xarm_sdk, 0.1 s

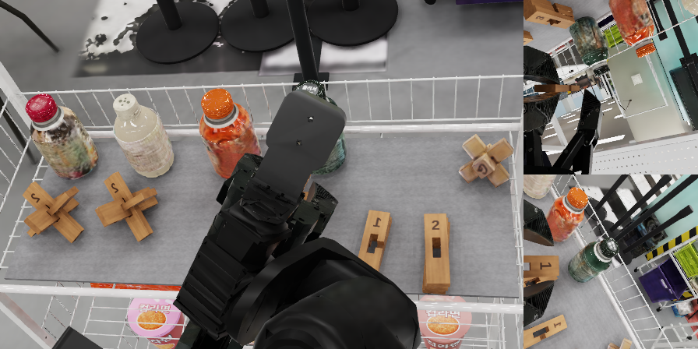R 560 -60 148, 77 2 -64, -30 -87 -38, 41. L 503 -40 134, 94 -33 8, -20 -32 93, 8. Camera 151 -202 733, 56 24 -79, 14 -97 -19
right.set_servo_cartesian([559.8, -60.0, 148.0, -149.1, -41.6, -40.4])
right.set_gripper_position(373)
left.set_servo_cartesian([503.3, -39.5, 134.1, 84.9, -21.7, 72.5])
left.set_gripper_position(71)

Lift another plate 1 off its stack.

right.set_servo_cartesian([552.7, -62.2, 154.8, -149.4, -41.6, -40.4])
right.set_gripper_position(377)
left.set_servo_cartesian([503.3, -39.5, 134.1, 84.9, -21.7, 72.4])
left.set_gripper_position(0)
